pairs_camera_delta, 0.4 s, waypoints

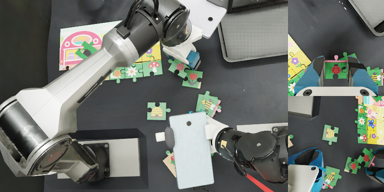R 102 75 664, -37 -8 92, -12 -98 -13, 0. L 107 -98 673, 28 6 96, 82 50 -27, 46. Camera 703, -16 -21 -96

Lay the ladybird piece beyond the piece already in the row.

R: position x=+0 y=+0 z=+0 | L: position x=-2 y=-4 z=-2 rotation rx=+0.5 ry=+0.5 rz=-0.5 grip=-5
